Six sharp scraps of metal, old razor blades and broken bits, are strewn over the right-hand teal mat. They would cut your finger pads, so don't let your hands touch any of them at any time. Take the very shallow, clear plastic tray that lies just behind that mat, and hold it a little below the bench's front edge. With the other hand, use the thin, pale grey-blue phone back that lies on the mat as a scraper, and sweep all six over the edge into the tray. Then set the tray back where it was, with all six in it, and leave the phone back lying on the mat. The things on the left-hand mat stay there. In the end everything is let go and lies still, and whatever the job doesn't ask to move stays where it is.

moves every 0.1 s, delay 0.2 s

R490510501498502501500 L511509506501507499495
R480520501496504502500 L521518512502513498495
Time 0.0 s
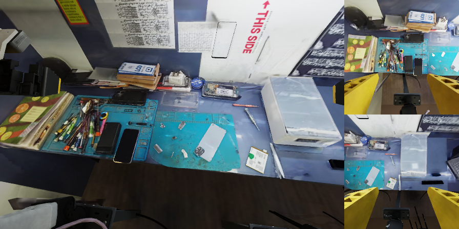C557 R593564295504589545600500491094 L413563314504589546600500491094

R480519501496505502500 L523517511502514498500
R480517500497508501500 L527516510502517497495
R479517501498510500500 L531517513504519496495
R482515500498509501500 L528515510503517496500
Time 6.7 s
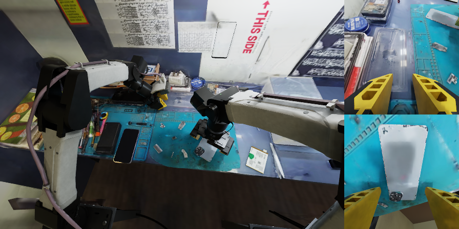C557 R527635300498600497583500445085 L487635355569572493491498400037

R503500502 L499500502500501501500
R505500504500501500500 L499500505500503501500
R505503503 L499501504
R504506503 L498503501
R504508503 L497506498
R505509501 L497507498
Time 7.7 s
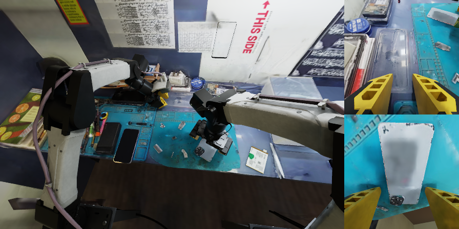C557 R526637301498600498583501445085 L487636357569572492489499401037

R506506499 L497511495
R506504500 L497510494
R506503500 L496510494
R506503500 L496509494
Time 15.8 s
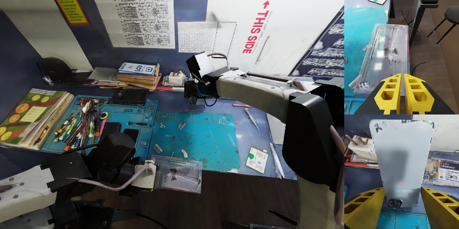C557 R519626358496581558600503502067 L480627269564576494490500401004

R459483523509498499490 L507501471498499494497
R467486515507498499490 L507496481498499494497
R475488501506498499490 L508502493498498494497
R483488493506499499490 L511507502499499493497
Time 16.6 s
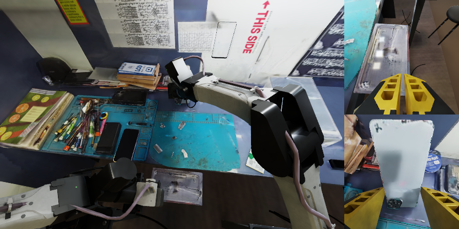C557 R504630360495577563600500507067 L480638262564576496493500400004

R498475490505502502490 L510501499499503494497
R496471490506501502490 L508500499499503494497
R495472491505501502490 L509498499499503494497
R495472492505501502490 L509497499499503494497
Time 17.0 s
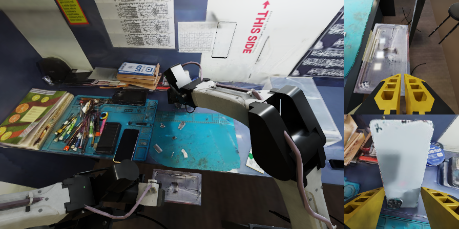C557 R505632357496578563600499507067 L480642262565576496493501400004

R495473492505501503490 L509496500498503494497
R496473492505501503490 L509496500498503494497
R495473494505501503490 L510494499499504494497
R495473497505501503490 L510491498499504493497
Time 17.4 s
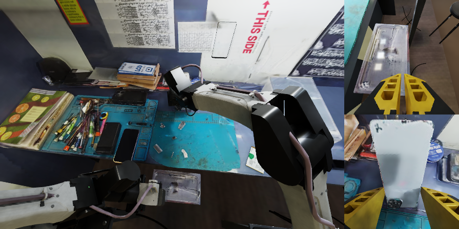C557 R505632354496578563600499507067 L480645263564577497495500400004

R494473499505501503490 L511488498499504493497
R495473499505501502490 L511488498499504493497
R495473499505501502490 L511487498499504493497
R494473499505501502490 L511487498499504493497
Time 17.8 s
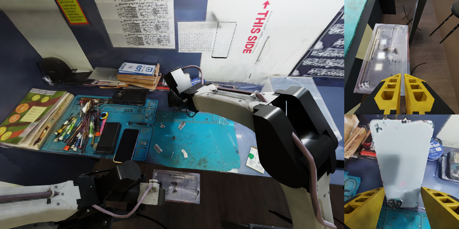C557 R505632354496578563600499507067 L480646263564577497495500400004

R495475500505501503490 L510488498499504494497
R498482501504501502490 L510489499500503494497
R501492501 L509489501500502495497
L507492501501501497497
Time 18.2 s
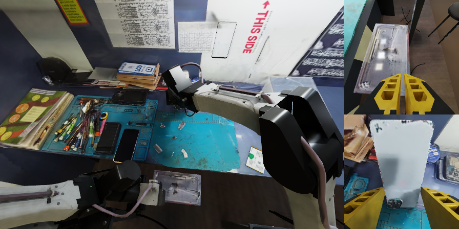C557 R503625353495575566600501507067 L481645262566575494492499400004

R501504500 L505495502
R500503501 L503498502
R500502501
R500502500
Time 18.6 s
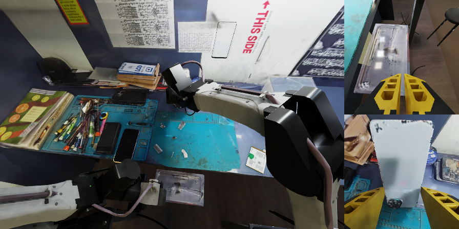C557 R504625354495574567600501506067 L483643262569572494491500400004

R500502500
R500502500
R500502500
R500502500
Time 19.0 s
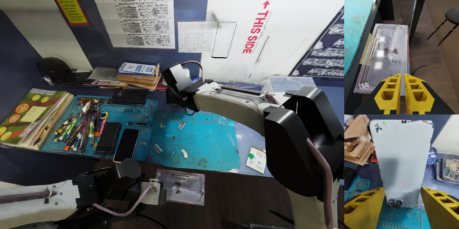C557 R504625354495574567600501506067 L483643263568573494492500400004

R500502500
R500502500
R500502500
R500502500
R500502500
R500502500
R500502500
R500502500
R502510493 L501500504
R504518486 L502500509
R505522478 L503500512
R502514475 L503500513
R500505470 L502499506498502498497
R500506463 L501499502498502498497
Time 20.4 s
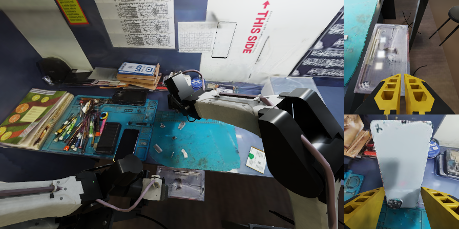C557 R505631350495573568600501506067 L484643266567574495492501400004

R500506459497499499490 L501498501
R500506459497500500490 L501498501
R501506460497500500490 L501498500
R501506460497500500490
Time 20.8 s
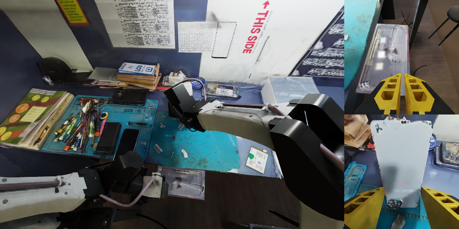C557 R506631340496572569600500506067 L484643267568573494491500400004

R501506460497499500490
R501506460497499500490
R501506460
R501506460
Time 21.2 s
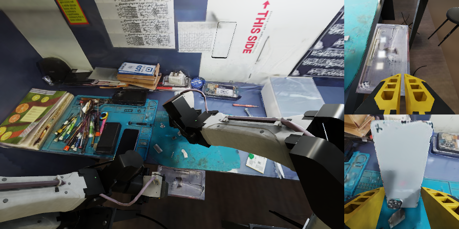C557 R506631329495572569600501506067 L484643267568573493491499400004

R502506457
R503507455
R504507453497501499490
R505507451497501499490
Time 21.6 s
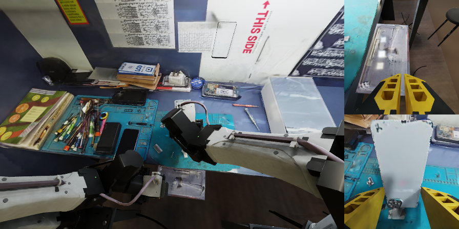C557 R506631317494572569600501507067 L484643267568573493491499400004

R505507461
R505507460
R505508457
R505508452
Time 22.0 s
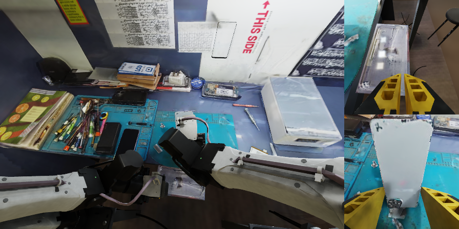C557 R507631305495572569600501507067 L484643267568573493491499400004

R505508451
R507508451
R507507450
R507502459
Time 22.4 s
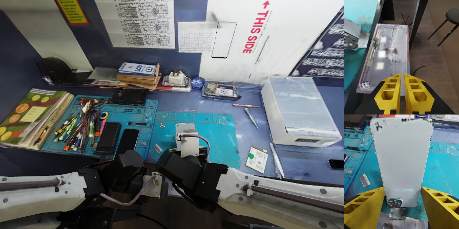C557 R507631291494572569600501507067 L484643267568573493491499400004

R505493472499503502490
R501472493502504505490
R499461503503504505490
R493462521503502505490
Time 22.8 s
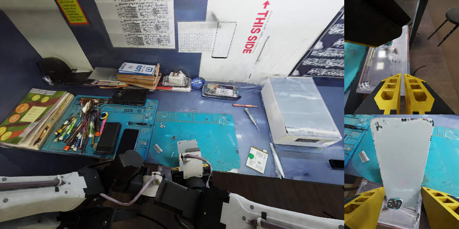C557 R510632278497576565600497509067 L484643267569572493491499400004

R487465536504501506490
R489473541503500503490
R487482541501497500490
R483490542500494499490
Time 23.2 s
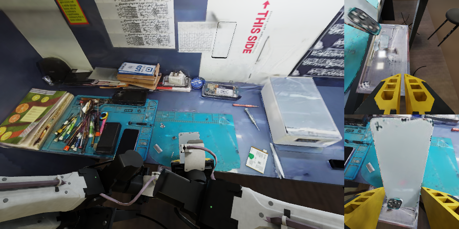C557 R509623286496574567600501505067 L484643267569572493491499400004

R482498542499493498490
R483501541499493497490
R482500542499493498490
R482499542499493498490
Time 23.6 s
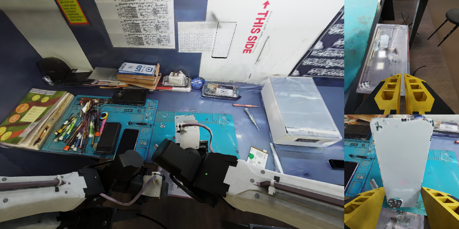C557 R505622299494573568600502507067 L484643267569572493491499400004

R482499543499493498490
R481499543499493499490
R481499543499493499490
R482499544500493499490
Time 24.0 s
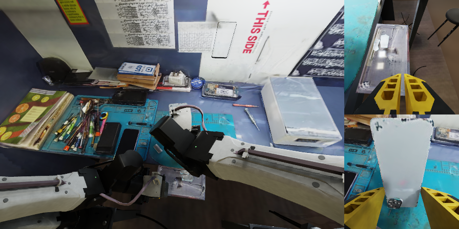C557 R500622313492574567599501510067 L484643267569572493491499400004

R482499544500493500490
R482499543500493500490
R482499544499494500490
R482499545499494500490
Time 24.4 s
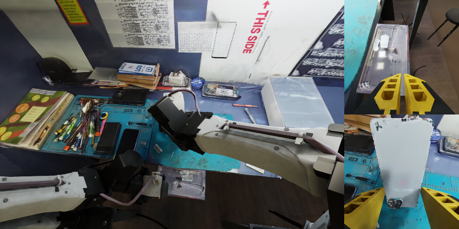C557 R496623326490574567599501514067 L484643267569572493491499400004

R484501543499494499490
R485502543499494499490
R485503543499493499490
R485502543499493500490
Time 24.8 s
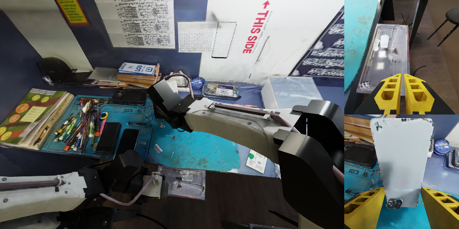C557 R491622340488574567599501517067 L484643267569572493491499400004

R485502543499494500490
R485503543499494500490
R486503540500494500490
R490503529500495500490
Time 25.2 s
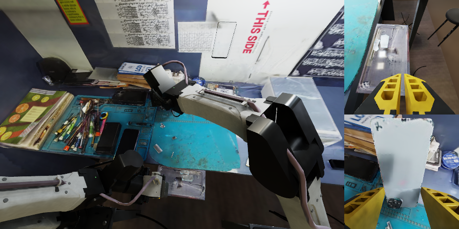C557 R487623354486574566598501520067 L484643267569572493491499400004

R492505511499495500490
R491506497499496500490
R492506490499496500490
R495507487499497500490
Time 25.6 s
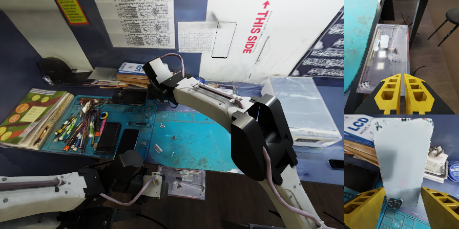C557 R485623360484574566597501523067 L484643267569572493491499400004

R496506483499497499490
R494494486
R494482489502498502490
R495479491503499503490
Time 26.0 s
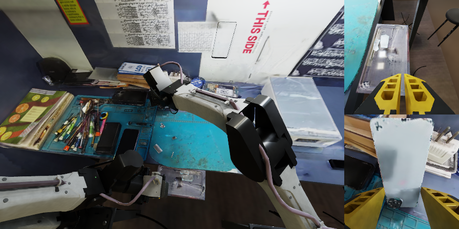C557 R485631356485576563597499524067 L484643267569572493491499400004

R496480491503499503490
R496482492502500502490
R497482495
R497482497502500502490
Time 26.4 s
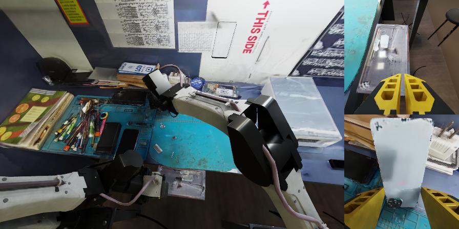C557 R484631353484576563597499525067 L484643267569572493491499400004

R498482498502500502490
R499482499502500502490
R498481499503500502490
R498481499503500502490
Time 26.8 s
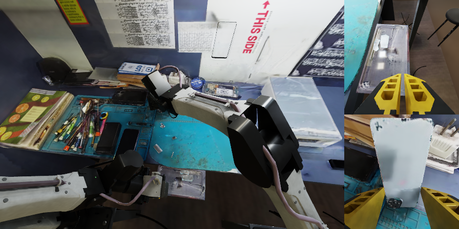C557 R484631353484576563597499525067 L484643267569572493491499400004

R498483500502500502490
R498489500
R499497500
hold
